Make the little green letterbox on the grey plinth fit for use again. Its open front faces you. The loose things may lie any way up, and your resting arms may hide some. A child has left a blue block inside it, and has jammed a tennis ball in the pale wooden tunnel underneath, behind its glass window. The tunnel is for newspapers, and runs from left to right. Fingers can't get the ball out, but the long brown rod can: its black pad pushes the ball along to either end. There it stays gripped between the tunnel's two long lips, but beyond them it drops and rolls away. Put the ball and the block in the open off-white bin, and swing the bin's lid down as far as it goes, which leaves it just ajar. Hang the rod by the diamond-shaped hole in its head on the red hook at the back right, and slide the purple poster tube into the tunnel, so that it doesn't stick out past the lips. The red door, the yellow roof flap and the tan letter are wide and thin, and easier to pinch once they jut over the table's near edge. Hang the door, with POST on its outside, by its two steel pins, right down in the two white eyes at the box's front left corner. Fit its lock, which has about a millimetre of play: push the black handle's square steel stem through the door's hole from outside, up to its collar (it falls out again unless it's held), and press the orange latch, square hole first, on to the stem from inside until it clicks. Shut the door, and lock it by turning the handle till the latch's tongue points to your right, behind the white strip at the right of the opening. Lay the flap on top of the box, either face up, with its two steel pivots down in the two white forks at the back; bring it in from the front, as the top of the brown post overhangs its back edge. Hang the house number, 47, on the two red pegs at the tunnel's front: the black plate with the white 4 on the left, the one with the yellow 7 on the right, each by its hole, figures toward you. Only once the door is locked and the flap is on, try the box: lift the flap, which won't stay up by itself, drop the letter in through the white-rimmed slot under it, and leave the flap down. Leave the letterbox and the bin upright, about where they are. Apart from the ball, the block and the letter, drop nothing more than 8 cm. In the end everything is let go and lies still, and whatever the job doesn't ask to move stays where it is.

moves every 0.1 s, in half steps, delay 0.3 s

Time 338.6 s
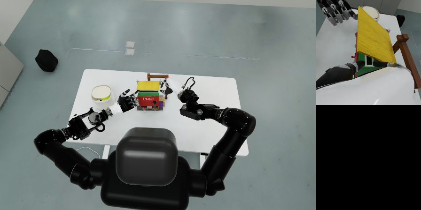C562 R500721396420558516508483598015e572657315 L463708385547429553553571547077e374698310

L498528490
L498528493
L500530494
L501530496
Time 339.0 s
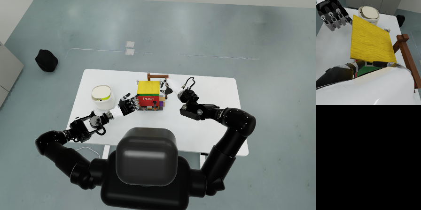C562 R500721396420558516508483598015e572657315 L464714383547429553553571547077e374700310

L500530497
L500528497
L500526492
L499524486
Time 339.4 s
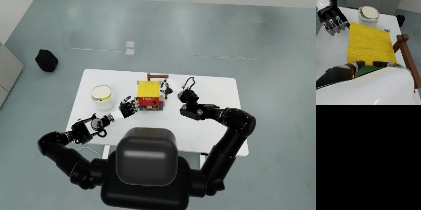C562 R500721396420558516508483598015e572657315 L464719382547429553553571547077e375703310

L499522486
L500520489
L500514492
L500506489
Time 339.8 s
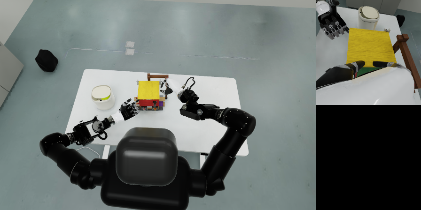C562 R500721396420558516508483598015e572657315 L463724380547429553553571547077e375705310

L499502486
L499502483
L498502485
L499500486
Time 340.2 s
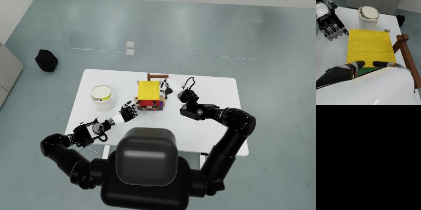C562 R500721396420558516508483598015e572657315 L464726379547429553553571547077e375706309

L498500487
L498502487
L500502489
L500502489
